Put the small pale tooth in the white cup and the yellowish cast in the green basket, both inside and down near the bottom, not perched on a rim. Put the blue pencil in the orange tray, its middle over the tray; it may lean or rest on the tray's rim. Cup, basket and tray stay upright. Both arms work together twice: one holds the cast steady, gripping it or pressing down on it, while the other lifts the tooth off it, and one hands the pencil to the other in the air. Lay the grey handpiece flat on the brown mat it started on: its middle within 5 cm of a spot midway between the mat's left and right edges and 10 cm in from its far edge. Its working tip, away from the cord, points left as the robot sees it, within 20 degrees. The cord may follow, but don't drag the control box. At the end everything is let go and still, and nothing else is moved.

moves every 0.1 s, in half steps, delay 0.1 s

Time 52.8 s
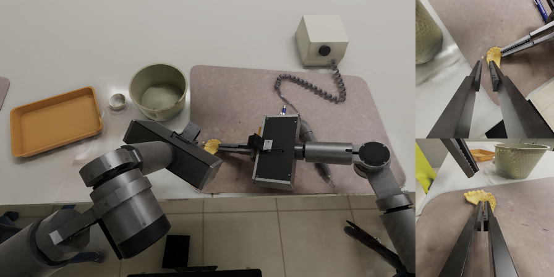C566 R508634305414545523526500597003e595600220 L497627304528585543585499447012e424587230

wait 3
R500486500
R500474500
R502476508
R502480515
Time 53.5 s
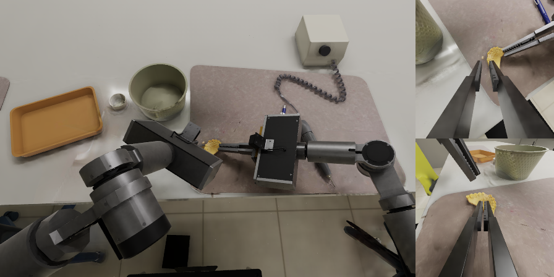C566 R509632305414546522526501597003e596600220 L497627304528585543585499447012e424587230

R501488510
R500496504
hold
hold
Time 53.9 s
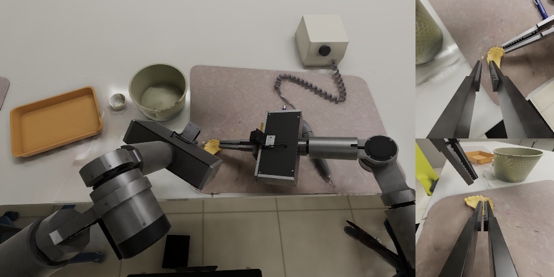C566 R509631306414546522526501597003e596599221 L497627304528585543585499447012e424587230

hold
R498502499
R500504500
R500506500
R500508500
hold
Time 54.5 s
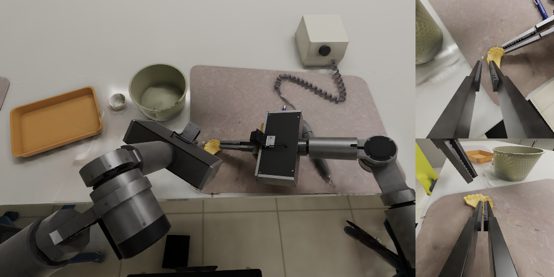C566 R509632306414546522526501597003e596599222 L497627304528585543585499447012e424587230

R500502500
R500504500
R500506500
R500508500
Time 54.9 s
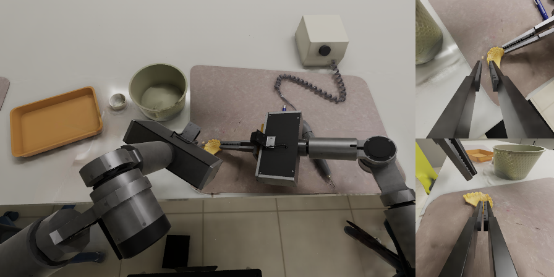C566 R510633306414546522525501597003e596599222 L497627304528585543585499447012e424587230

hold
R499502502
R500506500
R500506500
